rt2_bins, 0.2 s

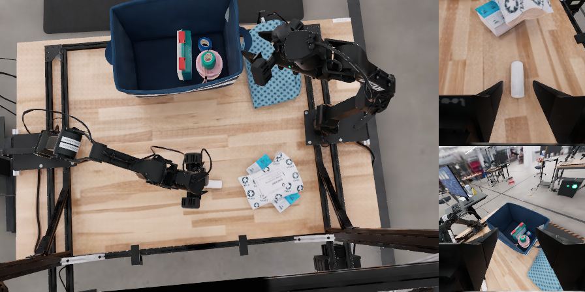R 121 -196 491, 55 70 -46, 71 -68 -18, 66. L -162 -37 44, -7 -59 -81, -99 13 -1, 50. Camera -298 -73 1479, 18 -2 -98, -9 -100 0

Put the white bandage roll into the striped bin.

0 128 128 128 128 128 128 44 128 125 123 128 128 128 96
